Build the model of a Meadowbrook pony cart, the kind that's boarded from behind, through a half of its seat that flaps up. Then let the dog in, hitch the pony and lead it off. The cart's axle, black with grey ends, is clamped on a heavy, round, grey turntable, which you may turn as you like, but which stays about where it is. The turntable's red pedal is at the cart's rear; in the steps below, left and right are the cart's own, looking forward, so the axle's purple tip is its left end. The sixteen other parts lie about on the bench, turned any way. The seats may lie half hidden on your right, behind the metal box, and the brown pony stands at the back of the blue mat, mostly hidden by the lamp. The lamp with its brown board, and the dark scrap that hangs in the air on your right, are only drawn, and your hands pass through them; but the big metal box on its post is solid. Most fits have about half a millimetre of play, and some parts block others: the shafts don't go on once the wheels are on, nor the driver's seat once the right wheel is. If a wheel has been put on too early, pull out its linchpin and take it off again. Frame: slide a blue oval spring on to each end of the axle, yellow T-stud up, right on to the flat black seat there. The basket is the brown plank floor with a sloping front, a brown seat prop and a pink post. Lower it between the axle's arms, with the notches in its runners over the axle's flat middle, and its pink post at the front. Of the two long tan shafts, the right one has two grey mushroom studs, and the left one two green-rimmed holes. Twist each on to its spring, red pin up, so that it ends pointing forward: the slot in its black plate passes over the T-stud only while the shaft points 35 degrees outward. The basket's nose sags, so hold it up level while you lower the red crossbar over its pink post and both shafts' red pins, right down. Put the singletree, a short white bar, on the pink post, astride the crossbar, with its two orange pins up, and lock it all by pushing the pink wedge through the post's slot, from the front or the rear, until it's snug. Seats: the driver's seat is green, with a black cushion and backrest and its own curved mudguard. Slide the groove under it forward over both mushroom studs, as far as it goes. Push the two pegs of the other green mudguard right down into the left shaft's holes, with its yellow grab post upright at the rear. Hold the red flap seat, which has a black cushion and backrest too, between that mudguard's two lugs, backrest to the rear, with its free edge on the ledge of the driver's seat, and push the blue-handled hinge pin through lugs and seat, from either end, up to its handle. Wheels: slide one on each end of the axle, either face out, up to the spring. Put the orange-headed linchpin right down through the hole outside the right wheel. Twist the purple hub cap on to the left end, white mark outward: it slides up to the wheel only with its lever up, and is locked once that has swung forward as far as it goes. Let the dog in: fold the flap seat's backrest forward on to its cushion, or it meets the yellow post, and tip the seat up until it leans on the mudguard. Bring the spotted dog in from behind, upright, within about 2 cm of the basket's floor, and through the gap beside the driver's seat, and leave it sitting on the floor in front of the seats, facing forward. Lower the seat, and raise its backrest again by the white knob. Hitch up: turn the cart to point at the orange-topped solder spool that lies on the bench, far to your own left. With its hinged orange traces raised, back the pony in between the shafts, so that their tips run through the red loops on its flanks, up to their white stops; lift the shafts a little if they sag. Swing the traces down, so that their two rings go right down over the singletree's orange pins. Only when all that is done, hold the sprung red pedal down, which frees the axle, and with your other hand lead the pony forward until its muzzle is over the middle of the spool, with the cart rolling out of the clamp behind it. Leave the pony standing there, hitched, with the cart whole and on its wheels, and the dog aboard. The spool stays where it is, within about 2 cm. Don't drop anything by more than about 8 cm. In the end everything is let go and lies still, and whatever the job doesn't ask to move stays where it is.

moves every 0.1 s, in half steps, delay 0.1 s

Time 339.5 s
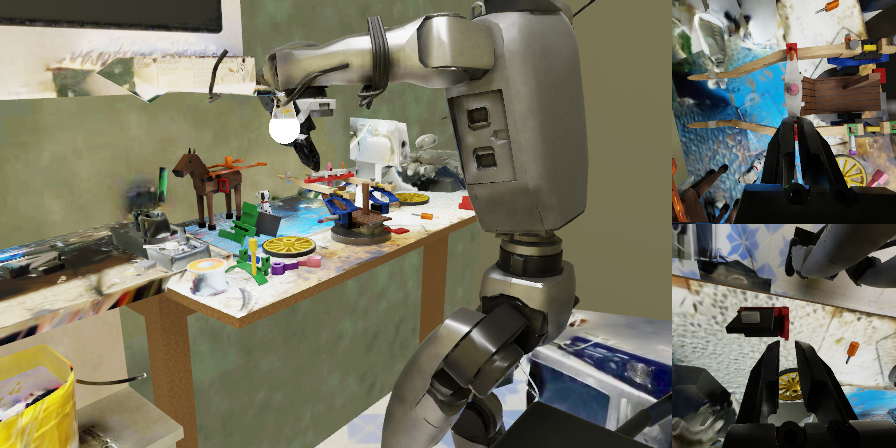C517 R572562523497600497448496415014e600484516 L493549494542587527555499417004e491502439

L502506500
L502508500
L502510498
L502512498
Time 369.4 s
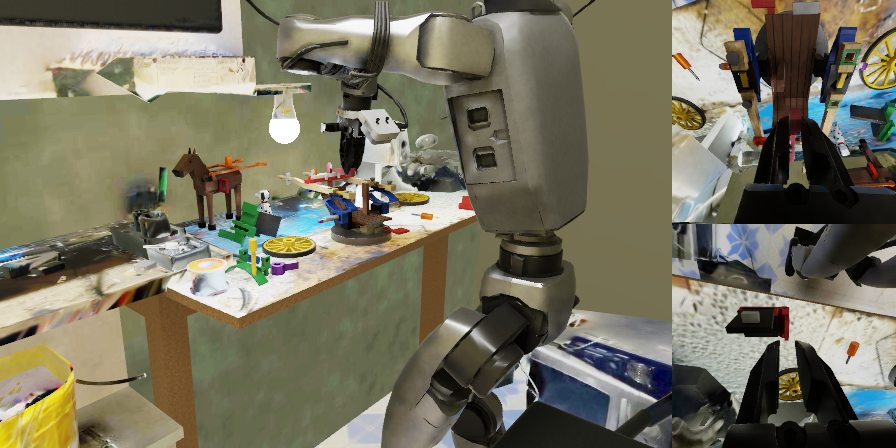C517 R572562523497600497448496415014e600484516 L508549486492599511420500440010e491494440

hold
L499500504
L496502507502498500491
L496502507
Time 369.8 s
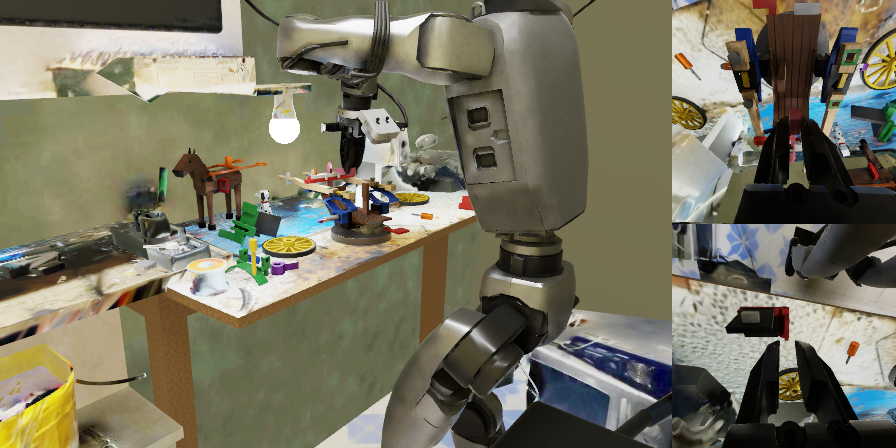C517 R572562523497600497448496415014e600484516 L508549486493599512420501440010e491494440

L496504509
L496504509
L494504509502500502491
L494504507
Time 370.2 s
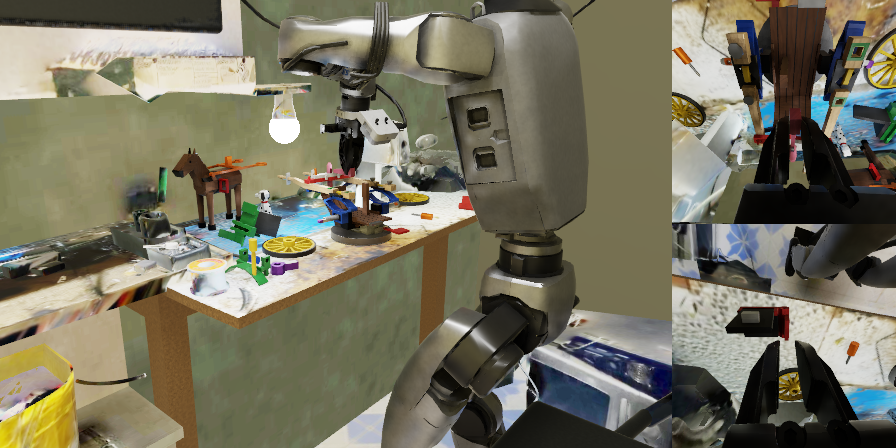C517 R572562523497600497448496415014e600484516 L508549487493599512421502439010e491494441

L497504503
hold
hold
hold
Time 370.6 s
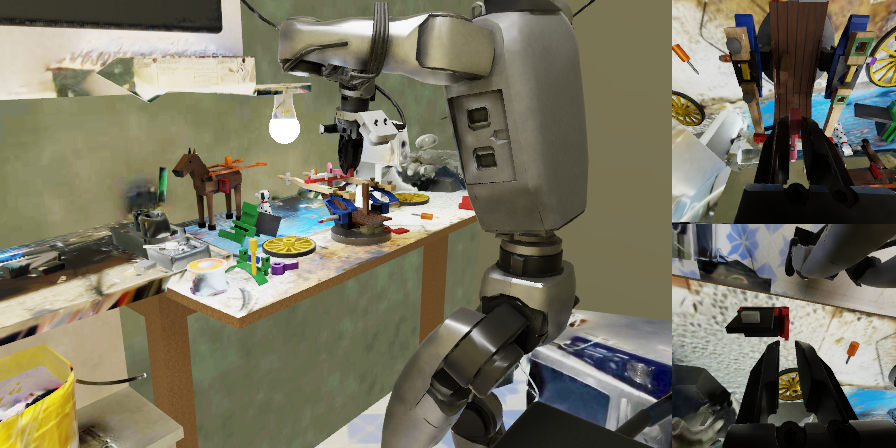C517 R572562523497600497448496415014e600484516 L508550488492599513421502439010e492495441

L498504502499500504491
L496504501501500506491
L496504501
hold
hold
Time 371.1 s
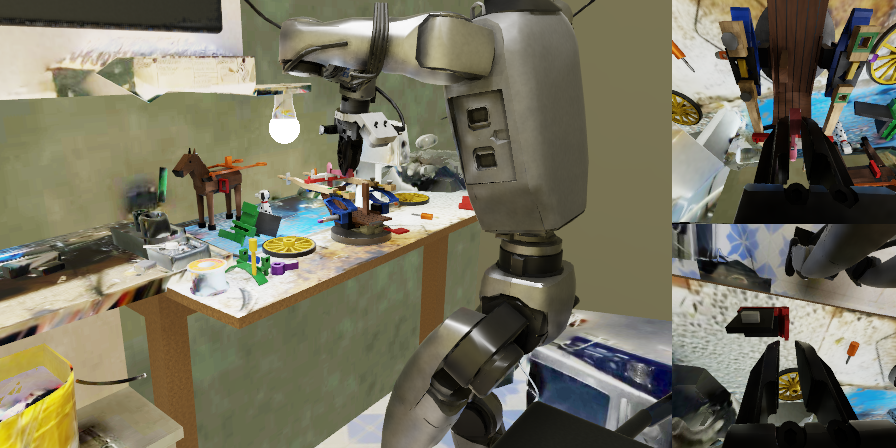C517 R572562523497600497448496415014e600484516 L507550488490599513421500439010e492495442

hold
hold
L500498498
L503496497
L503498497
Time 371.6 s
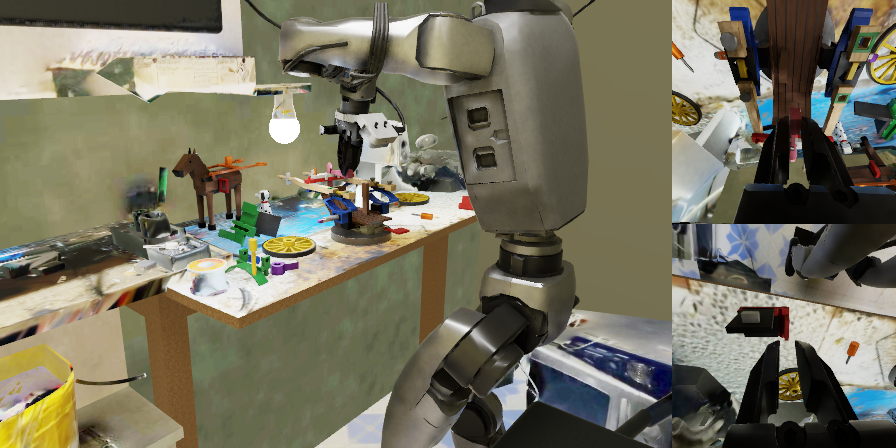C517 R572562523497600497448496415014e600484516 L507550488490599513421500439010e492495442

L500498500
hold
hold
L498498502498500500491
L497496503
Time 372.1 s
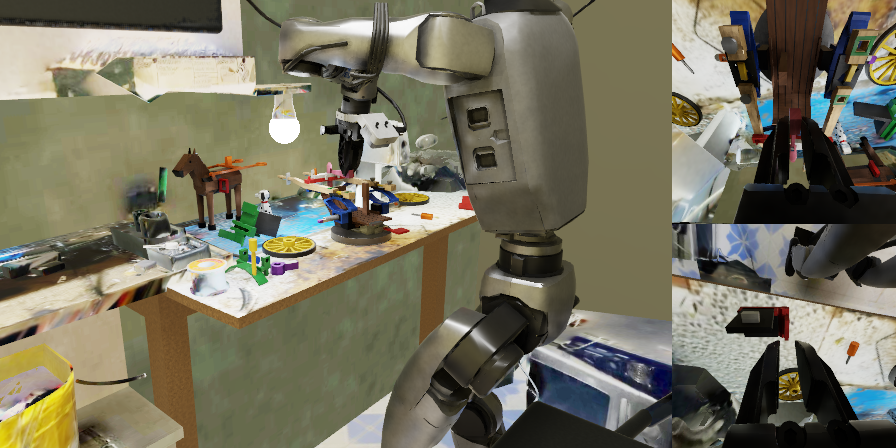C517 R572562523497600497448496415014e600484516 L507550488490599513420500439010e492495442

L497498503
L497498505
L497498505
L497496503
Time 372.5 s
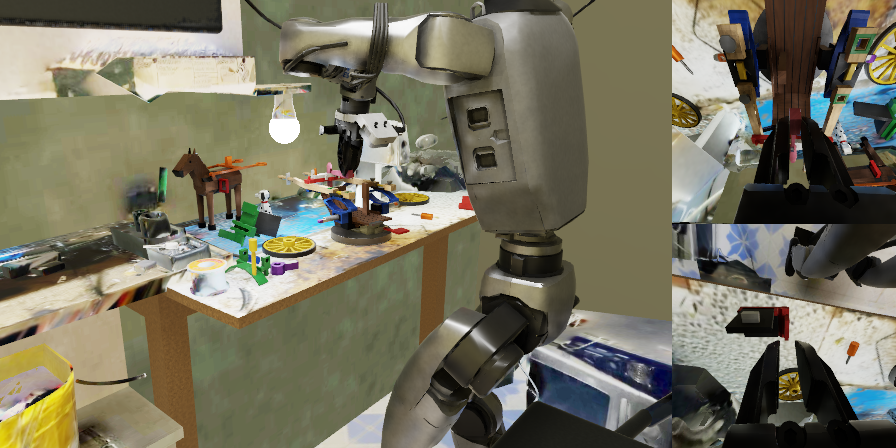C517 R572562523497600497448496415014e600484516 L507550488490599512420499440010e492495442

L497496503
L497496505
L494498507
L494498509
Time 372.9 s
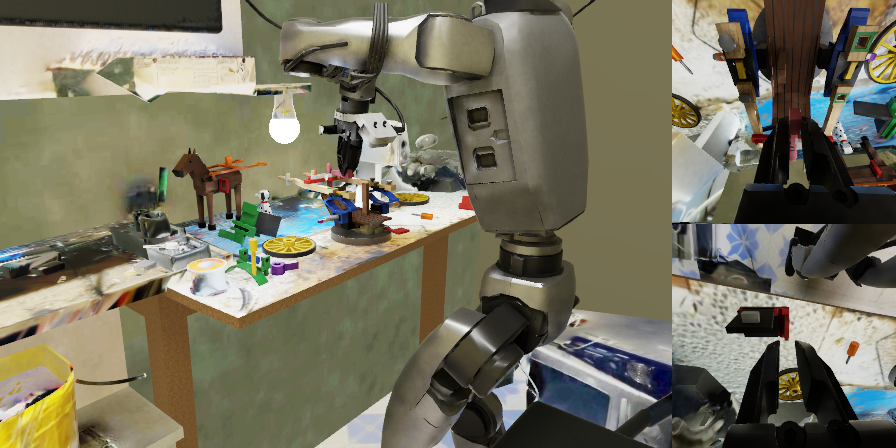C517 R572562523497600497448496415014e600484516 L507550488490599512420499440010e492495442

L494498507
L495496505
L495496503
hold
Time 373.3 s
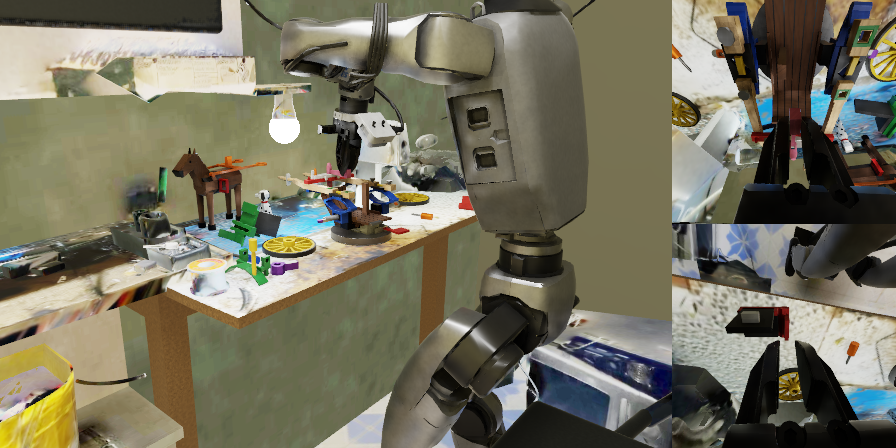C517 R572562523497600497448496415014e600484516 L506550489490599512420499440010e492495443

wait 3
L494500507500498498491
L494500511
L494500509
L496500507
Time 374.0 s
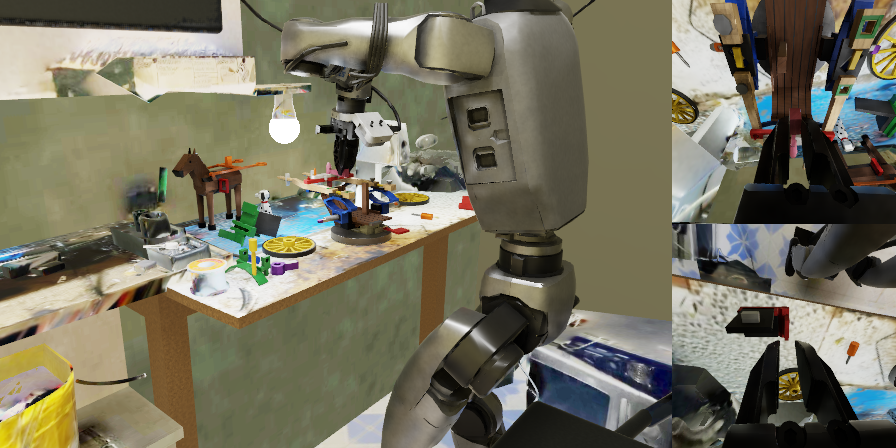C517 R572562523497600497448496415014e600484516 L505550490490599512421500439010e492495443

L494502507
L494502509
L494502509
L494500509
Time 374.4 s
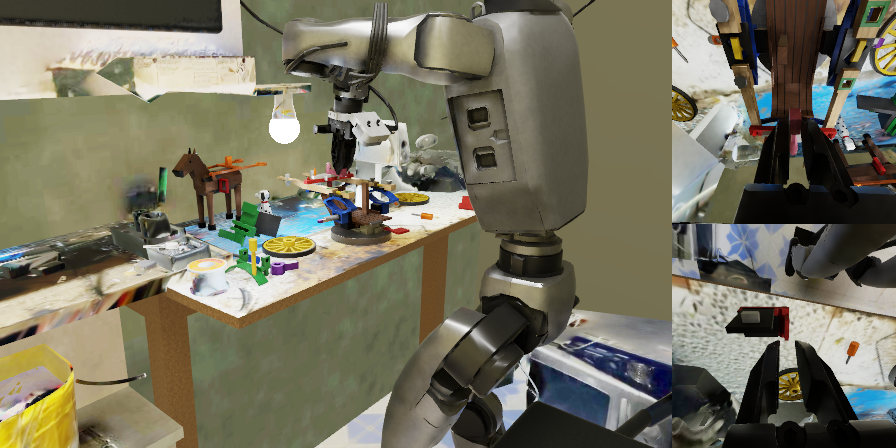C517 R572562523497600497448496415014e600484516 L504550491491599512421500439010e493495444

L494500507
L497500505
L497502505
L496502507
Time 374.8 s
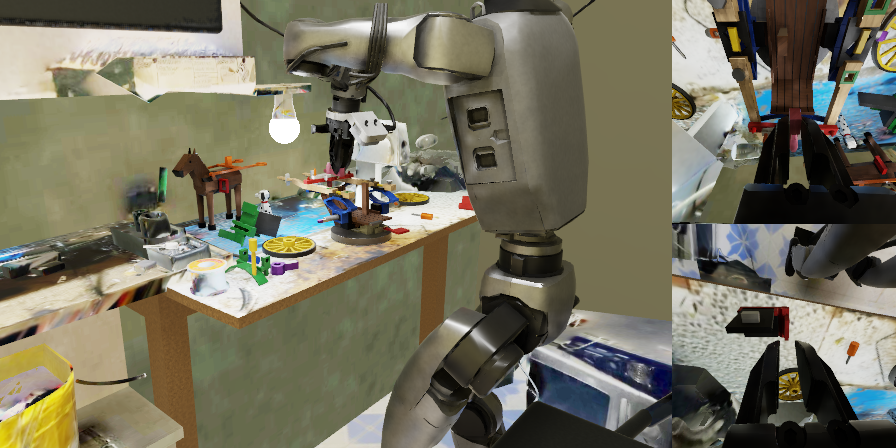C517 R572562523497600497448496415014e600484516 L503550492491599512421500439010e493495445

L494502507
L494500507
L497500505
L497502505
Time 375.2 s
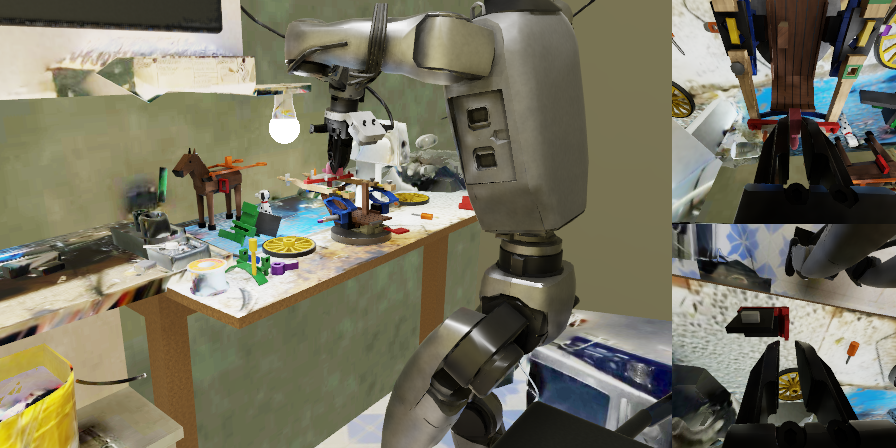C517 R572562523497600497448496415014e600484516 L503550493491599512421500439010e494495446

L497502505
L494500507
L494500509
L494500507
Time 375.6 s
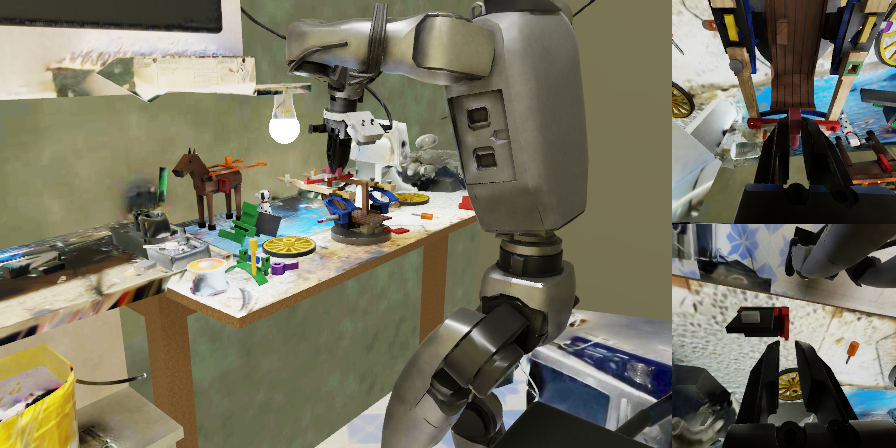C517 R572562523497600497448496415014e600484516 L502551494491599511420500440010e494495447

L496500507
L495500505
L495500503
L495500503
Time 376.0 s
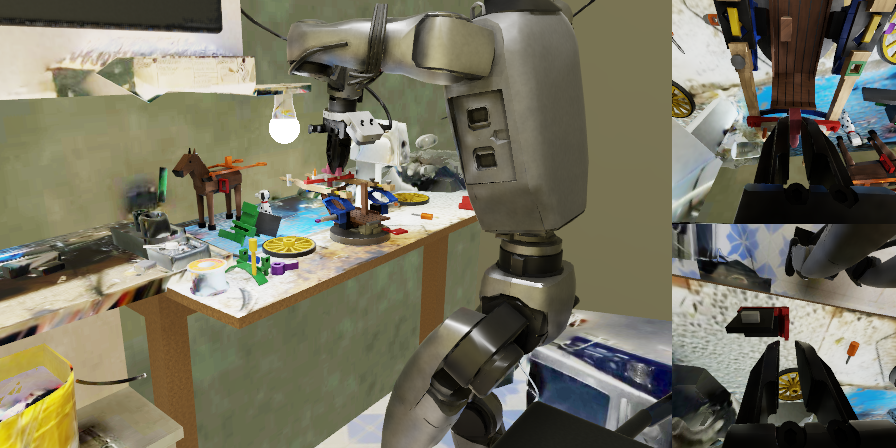C517 R572562523497600497448496415014e600484516 L502551494492599511420500440010e494495447

L495500503
L495500503
L495500503
L495500503
L496500501
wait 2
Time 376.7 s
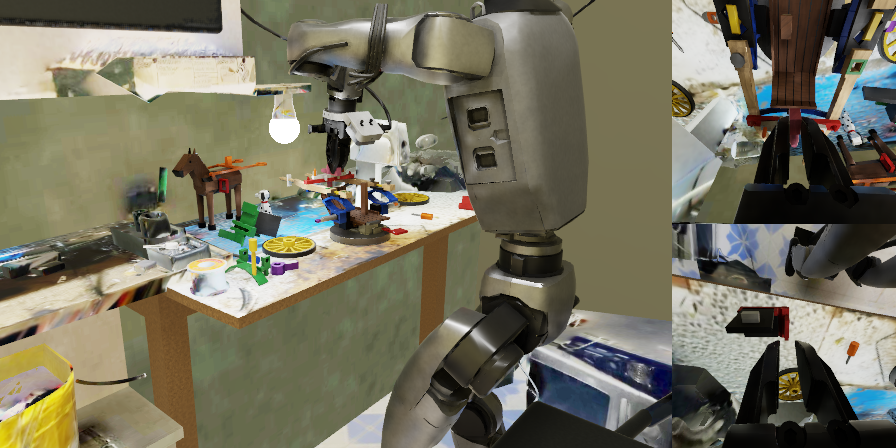C517 R572562523497600497448496415014e600484516 L502551495491599512420500440010e494495447

hold
L500500500
L502500498500500500491
L502500498500500500514
L502500498498502500510
L502500498498502498507
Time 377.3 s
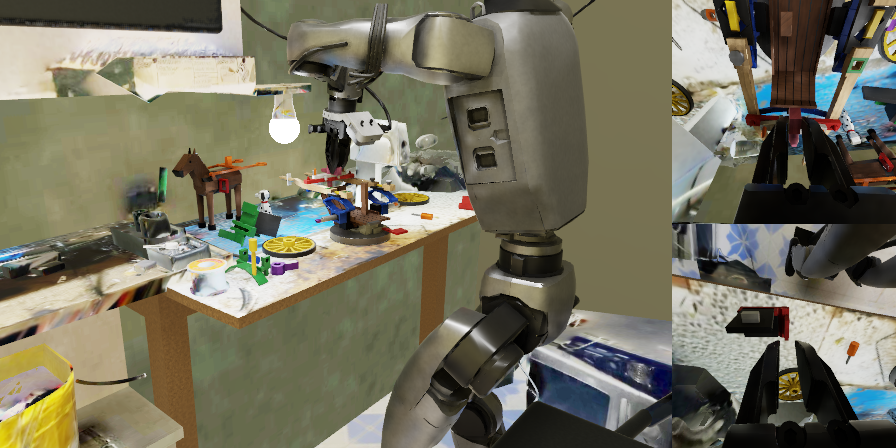C517 R572562523497600497448496415014e600484516 L501551495490599512421499439020e494495447

L505500497
L507500497
L507500497
L509488498
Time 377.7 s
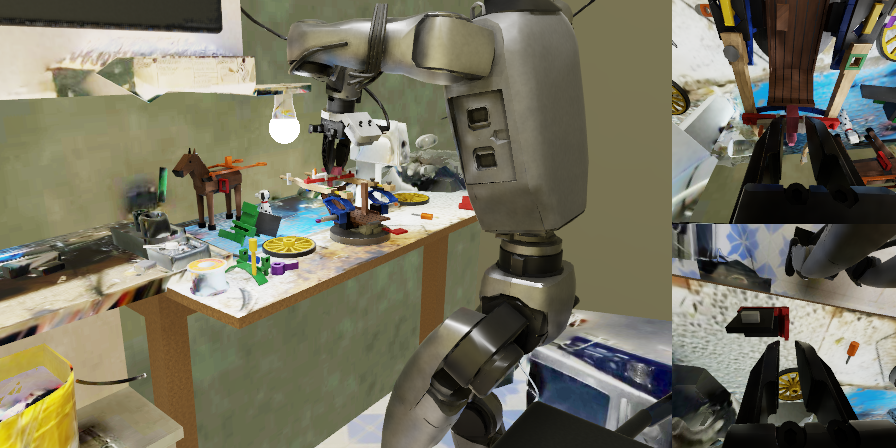C517 R572562523497600497448496415014e600484516 L501551495490599512421499439019e494495447

L509476496
L511466494
L513464495
L515464495
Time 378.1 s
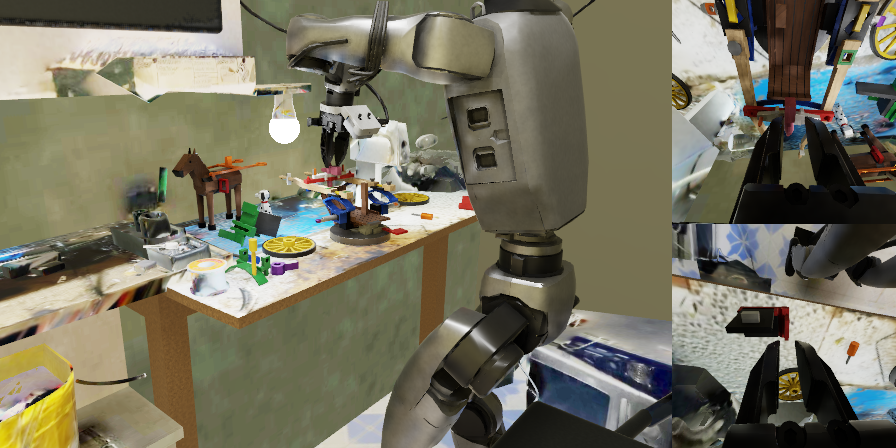C517 R572562523497600497448496415014e600484516 L501546495490599512422499438019e494493447

L513466497
L513478497
L513490499
L511496498
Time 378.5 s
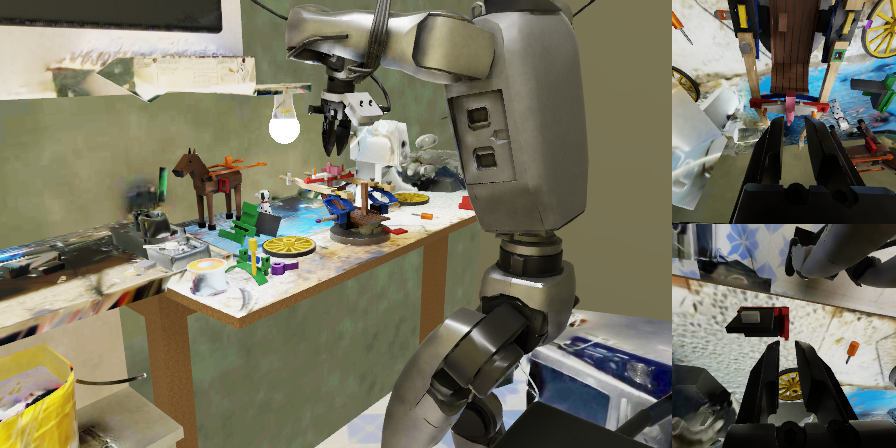C517 R572562523497600497448496415014e600484516 L501542494490599512421499438019e494491446

L510496500
L510496500
L510496500
L511496498
L511496498
L510496500
L510496500
L510496500
L510496500
L510496500
L501492494502500498511
L492488490504498499511
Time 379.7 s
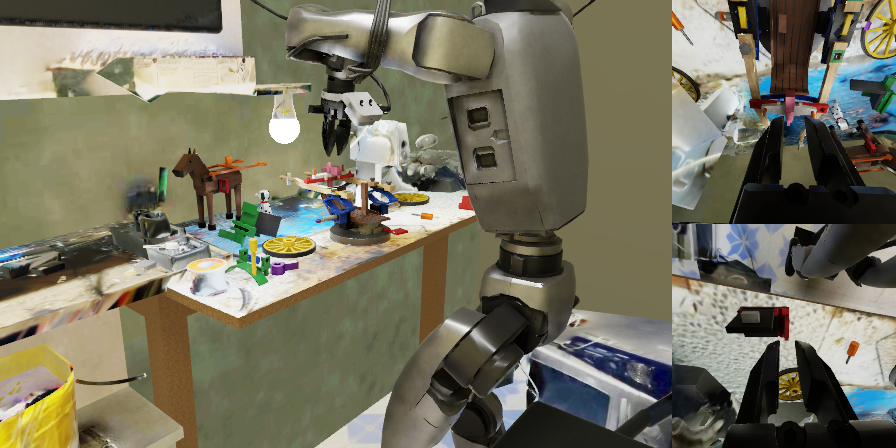C517 R572562523497600497448496415014e600484516 L501542494490599512422499438021e494490445

L483484486508496502507
L482484488508498502500
L480482488508496502500
L484482488508496502500
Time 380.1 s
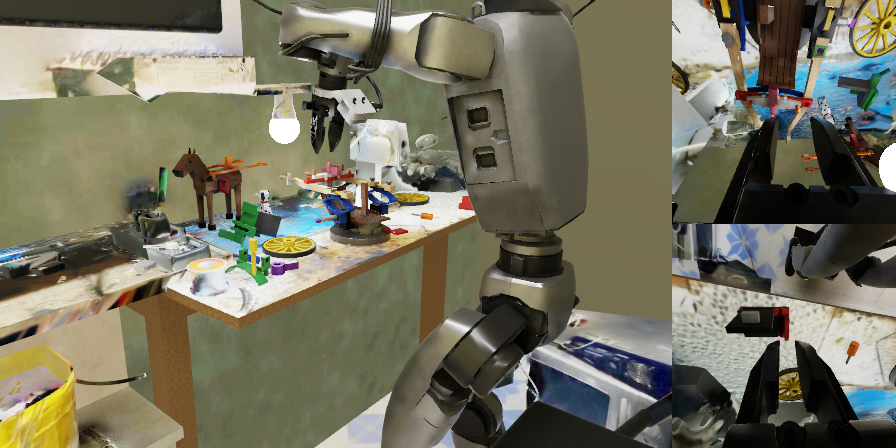C517 R572562523497600497448496415014e600484516 L496540491487598515425500433030e492489441

L482482488508496502500
L491488494
L494498489505502503500
L496504483505502505500
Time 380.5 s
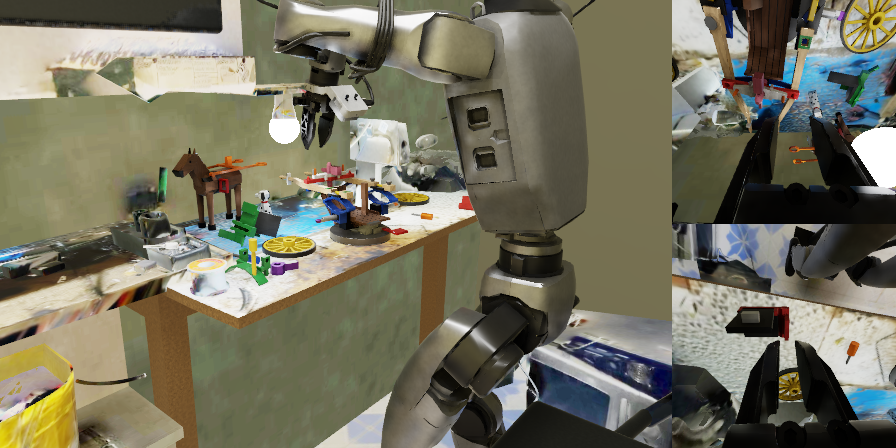C517 R572562523497600497448496415014e600484516 L492538489485597518428501431030e491489436

L493510476507500508500
L495514476507500508500
L495514474507500508500
L495514474506500510500
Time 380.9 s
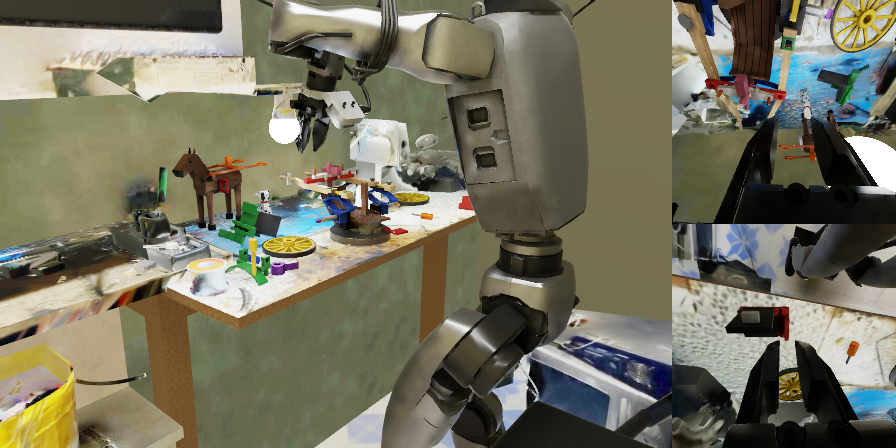C517 R572562523497600497448496415014e600484516 L489540485478595521430500429030e490489431

L498512481505500507500
L496512481507500506500
L495514476507500506500
L492516472507498508500
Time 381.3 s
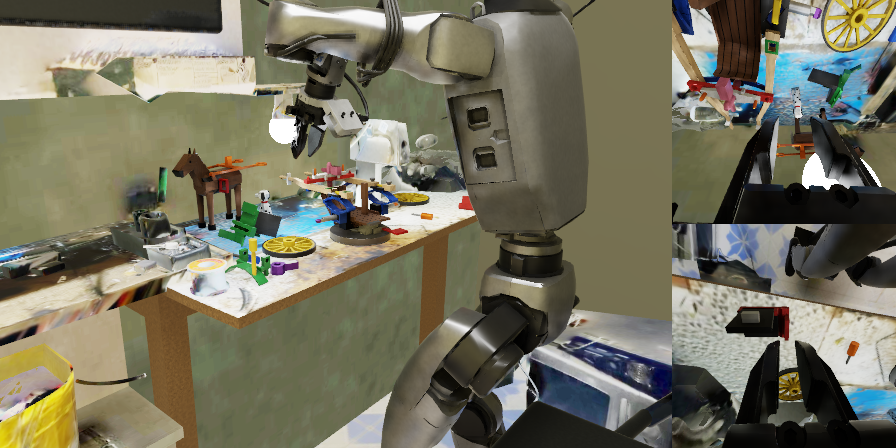C517 R572562523497600497448496415014e600484516 L487541480473593525432500427030e489490425

L495514474507500508500
L493514474505498507500
L492516472505498505500
L495516474505498505500
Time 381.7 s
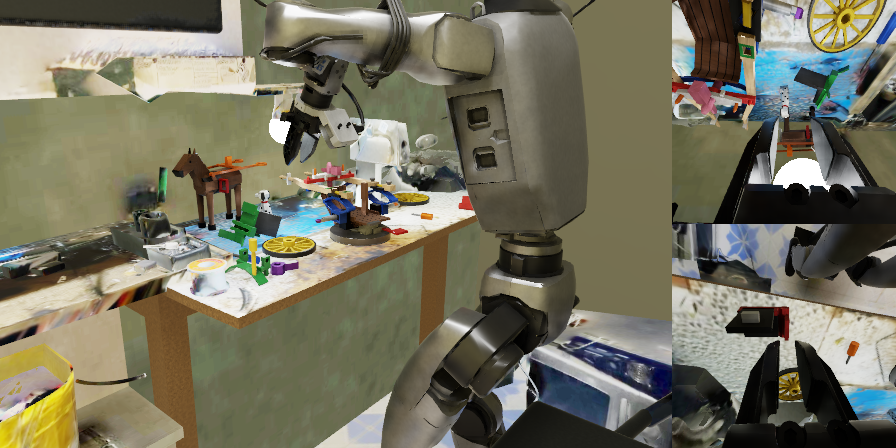C517 R572562523497600497448496415014e600484516 L484543477468591527434499425030e489491420

L500520473505498505500
L509524477505498507500
L511528476505498507500
L511528476505498507500
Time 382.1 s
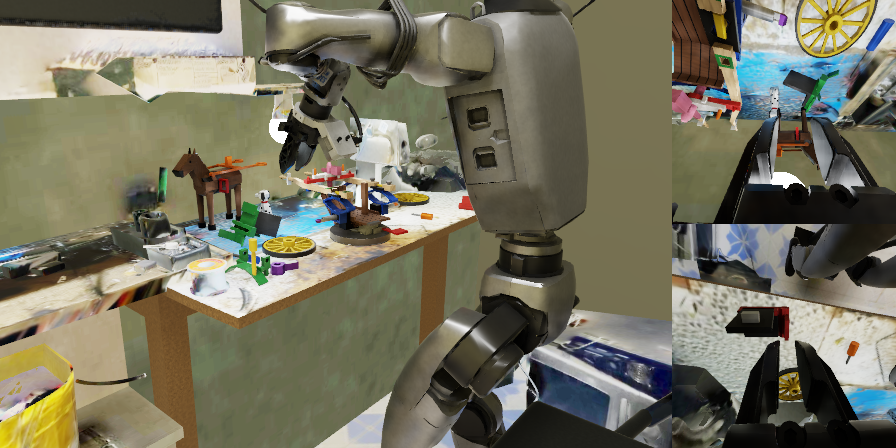C517 R572562523497600497448496415014e600484516 L483546472462587530437499422030e490493414

L510528473505496507500
L511526476505496507500
L511524478505496507500
L511524478505496507500
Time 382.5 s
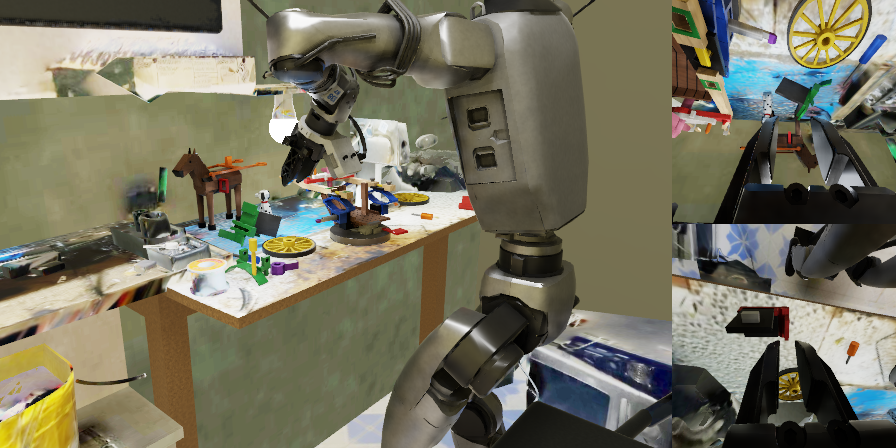C517 R572562523497600497448496415014e600484516 L483550468457585532440499420030e491496412

L511526476503494505500
L511526476503492505500
L511526476503492505500
L513524478503494505500
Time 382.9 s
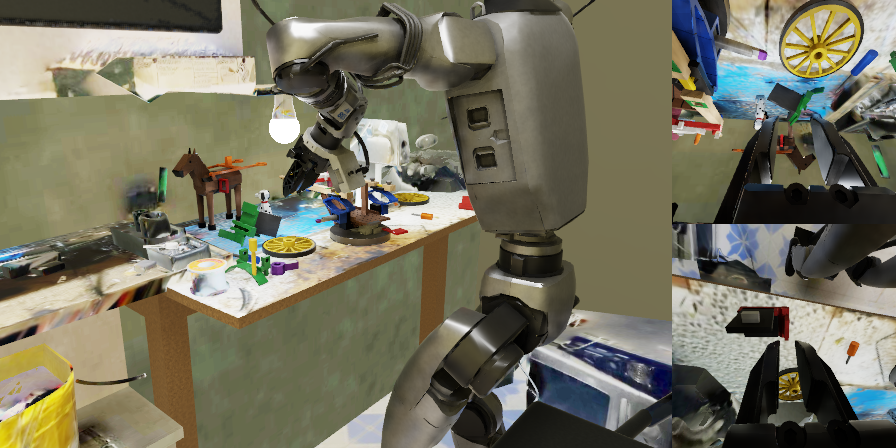C517 R572562523497600497448496415014e600484516 L484554464451581532446500416030e491499410

L514524481503496505500
L514522483501496504500
L513516486
L515514487500500502500
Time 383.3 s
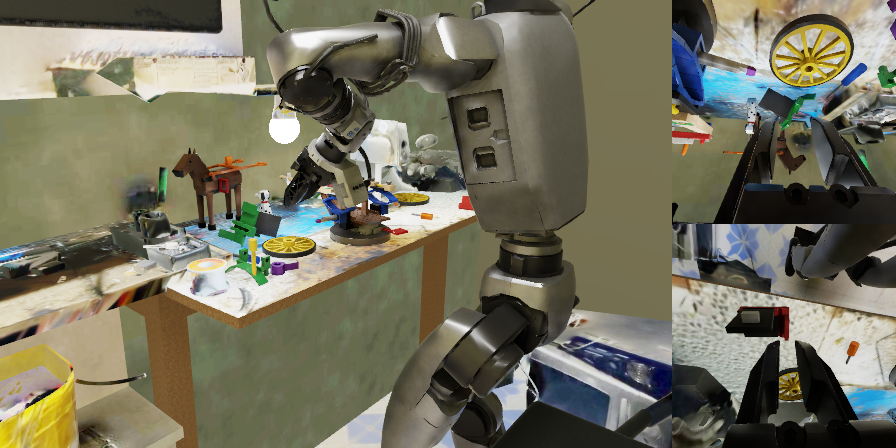C517 R572562523497600497448496415014e600484516 L484557462446578531449500414030e492502409

L516516485500500502500
L516520485502500502500
L515516487
L515516487500500502500
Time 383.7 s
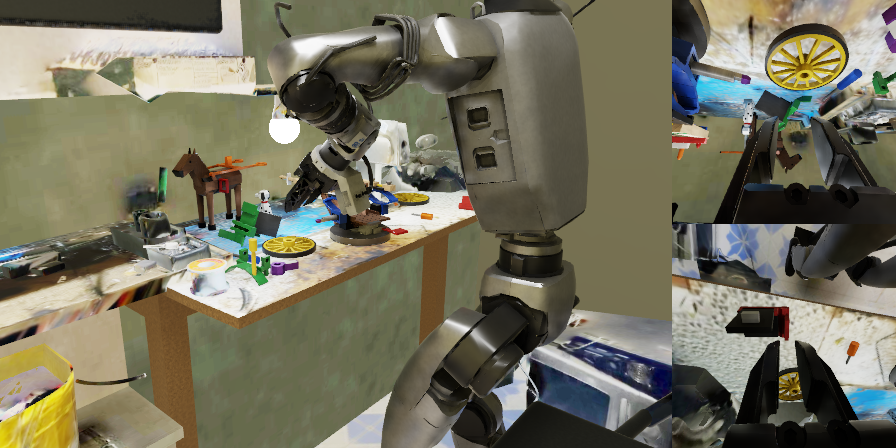C517 R572562523497600497448496415014e600484516 L484558460443576532451500413030e492504408

L513514486500500502500
L515516487
L511514486498500500500
L511514486498500500500
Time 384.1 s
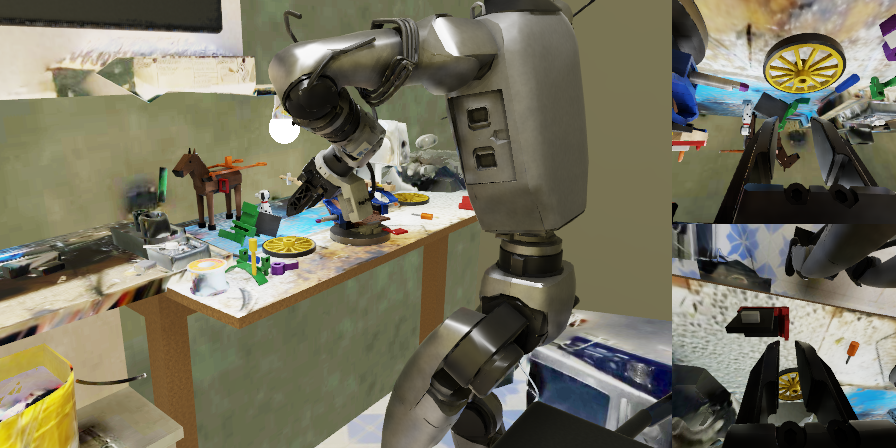C517 R572562523497600497448496415014e600484516 L485560459441574533452500412030e492506408

L513514488
L513514488498500500500
L513514488
L515514489498500500500
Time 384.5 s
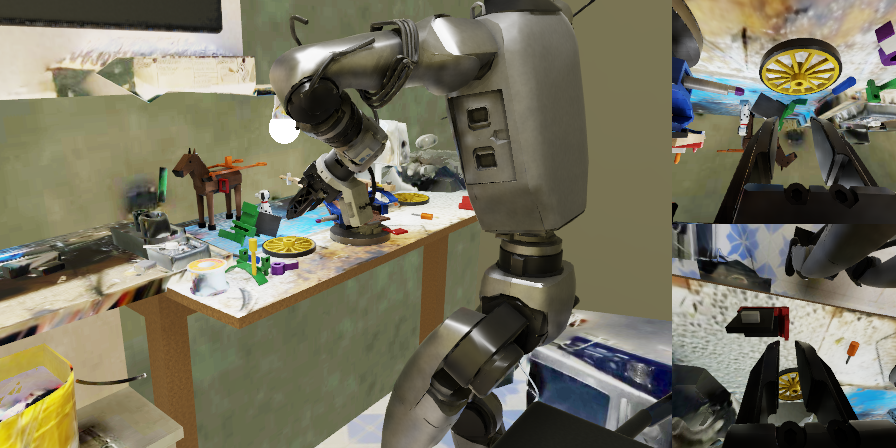C517 R572562523497600497448496415014e600484516 L485560458439572533453500412030e493507407

L513514486e506516491
L513516486498500500500
L510510490
L510508494500500502500
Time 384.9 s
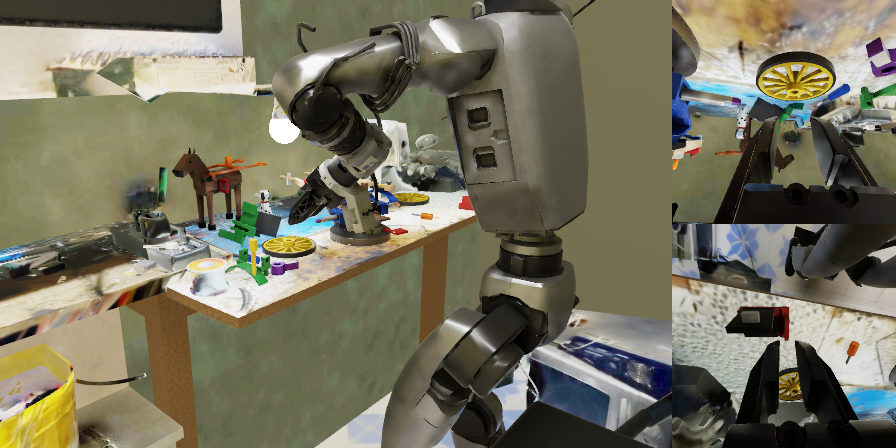C517 R572562523497600497448496415014e600484516 L485562457438571533454500411030e493509407

L512510490
L512512490
L510510490
L512510492
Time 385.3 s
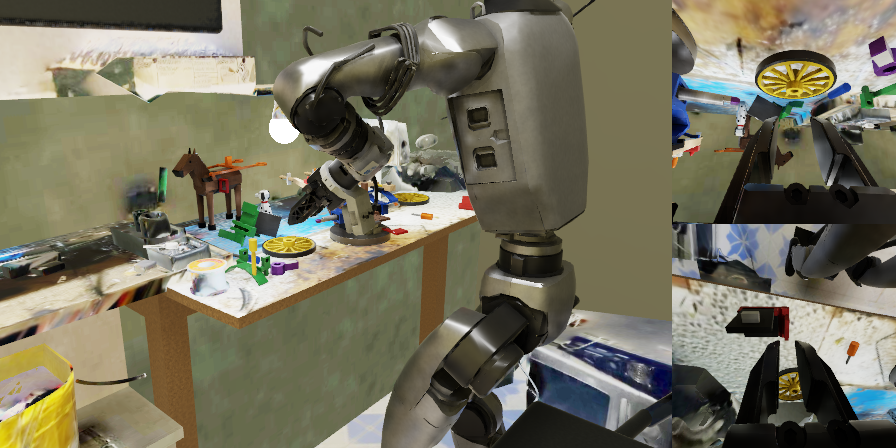C517 R572562523497600497448496415014e600484516 L485562457436569533455500411030e494510407

L512510492
L512510490
L514510493
L514510491
L514510491
L512510492
L512510490
L512510490
L512510490495502497500
L514510491495502497500
L514510491495502497500
L514510491495502495500
L514510491497502495500
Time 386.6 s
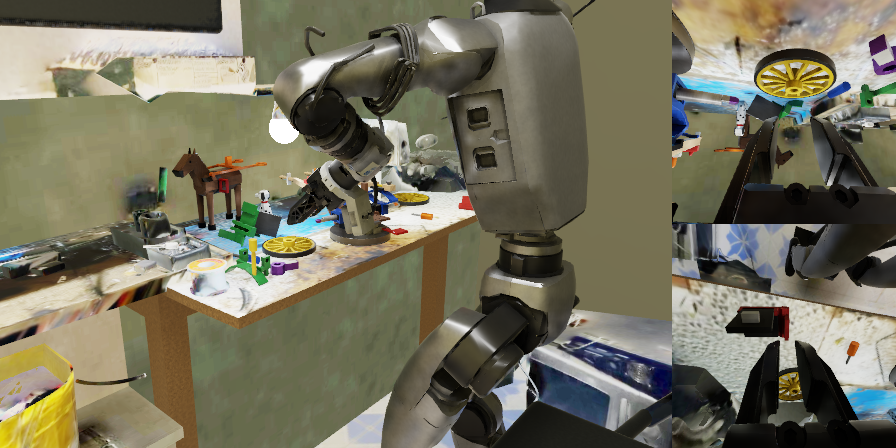C517 R572562523497600497448496415014e600484516 L485562457435569533455500411030e494510407

L514510493497502495500
L512514492495502495500
L510516494495502495500
L510518494495502495500
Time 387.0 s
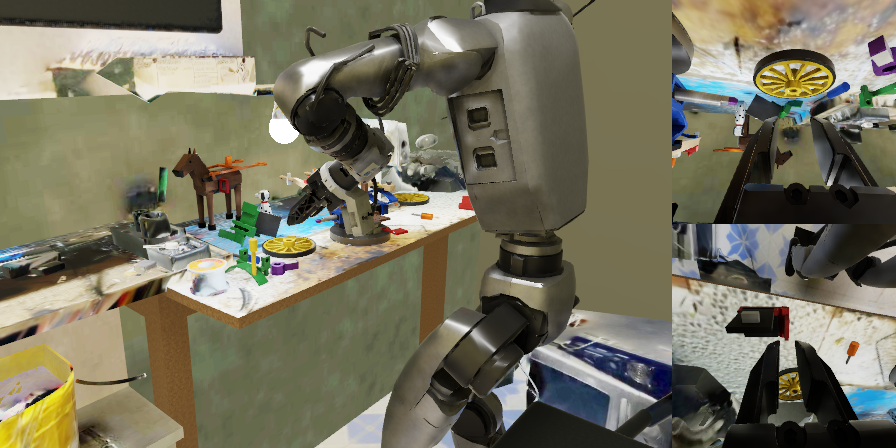C517 R572562523497600497448496415014e600484516 L485562457435569533455500411030e494511407

L511518494495502495500
L511518494495502495500
L511518494495502495500
L510518492495502495500
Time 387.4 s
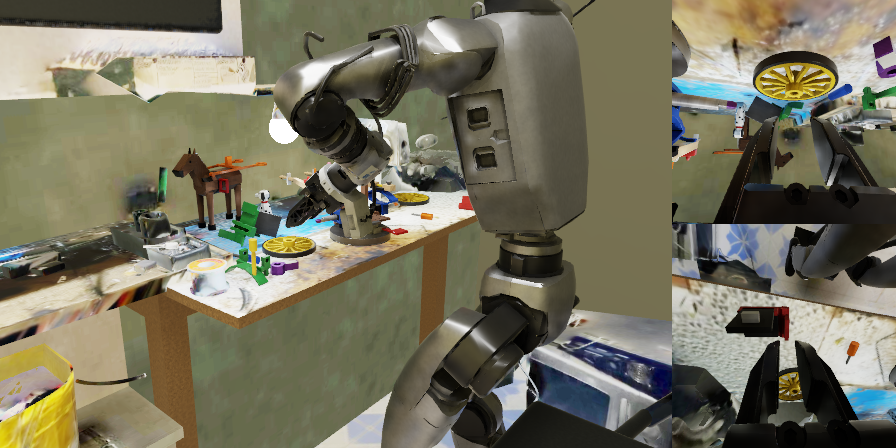C517 R572562523497600497448496415014e600484516 L484563457435569533455500411030e494511407

L512518492495502493500
L512520492495502493500
L512520492495502493500
L512520492495502495500
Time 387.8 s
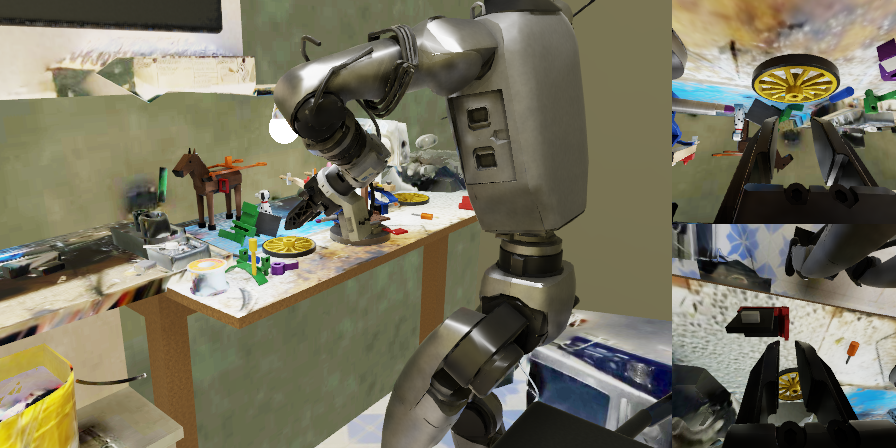C517 R572562523497600497448496415014e600484516 L484565458435569533454500411030e494512408

L512518492495500495500
L512516492495502495500
L512512492495502495500
L512512490495502495500
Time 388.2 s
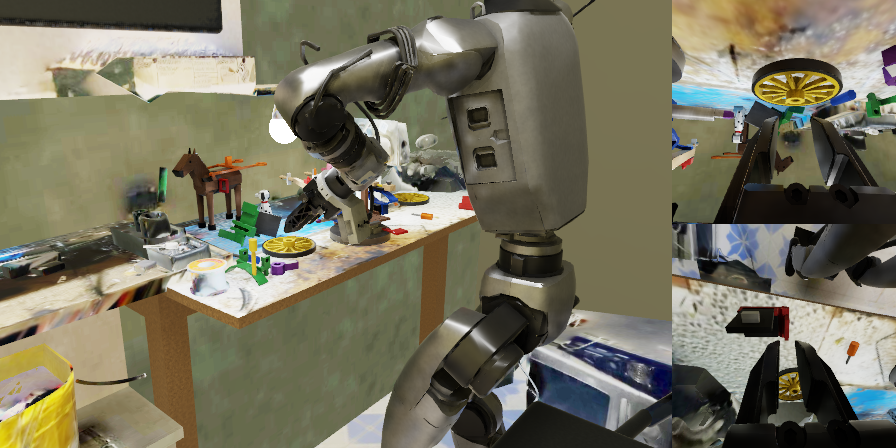C517 R572562523497600497448496415014e600484516 L483565458435569533455500411030e494512408

L512512490495502495500
L512510490495502495500
L514510491495502495500
L514510491495500495500
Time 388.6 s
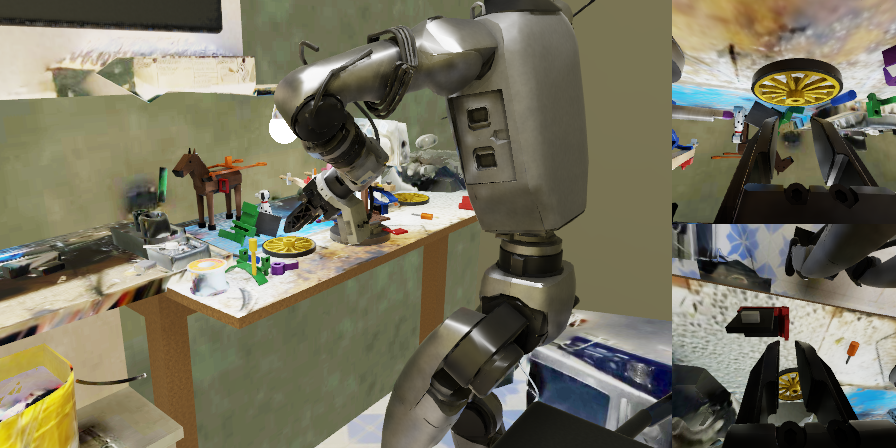C517 R572562523497600497448496415014e600484516 L483566458435569533455500411030e494512408

L514510491495502495500
L514510491495502495500
L514510491495502495500
L514510491495502495500
L514510493495502495500
L514510493495502495500
L514514493495502495500
L511518494495502495500
L511520494495502495500
L510522492495502495500
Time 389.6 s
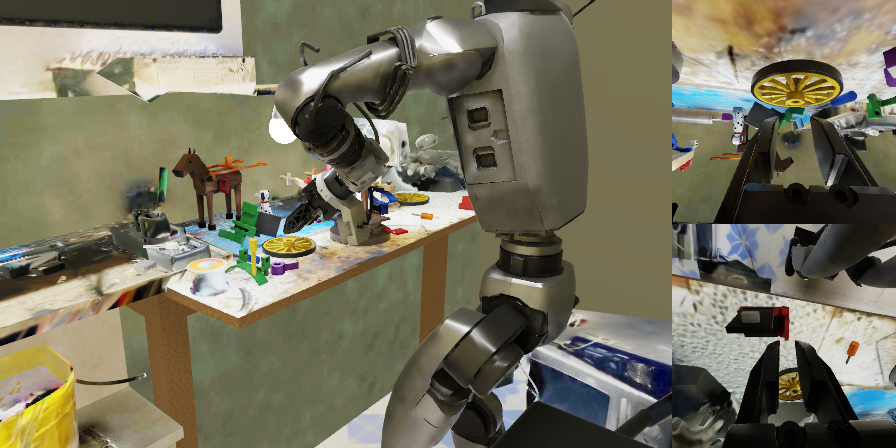C517 R572562523497600497448496415014e600484516 L483566458435569533455500411030e494513408

L512520492495502495500
L512520490495502495500
L514518491495502493500
L512518490495502493500
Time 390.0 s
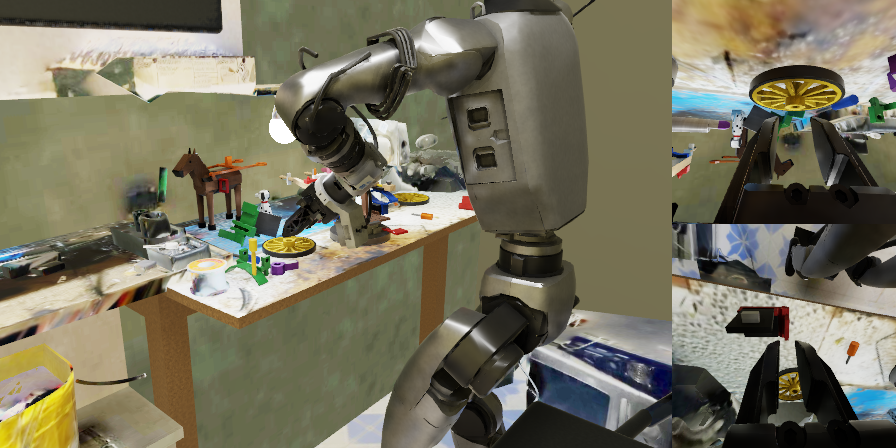C517 R572562523497600497448496415014e600484516 L483568458435569533455500411030e494513409

L512518492495502495500
L512520492495500495500
L512520492495502495500
L512520490495502495500
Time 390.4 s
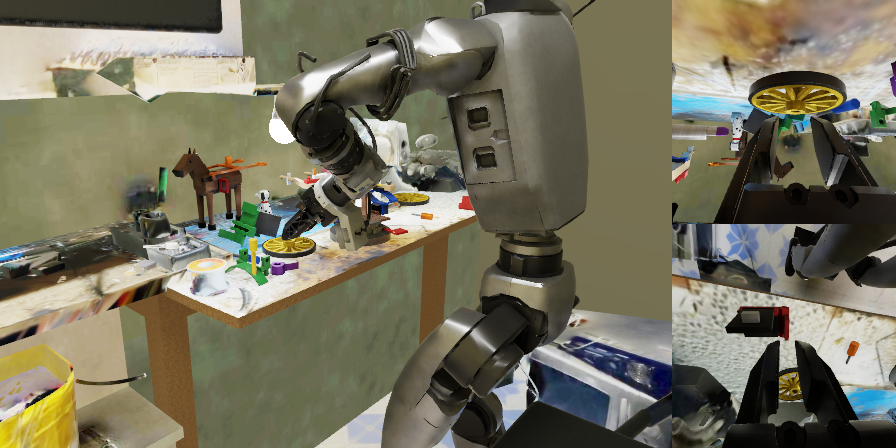C517 R572562523497600497448496415014e600484516 L482569458435569533455500411030e494514409

L512520490495502495500
L512520490495502495500
L512518492495502495500
L512516490495502495500
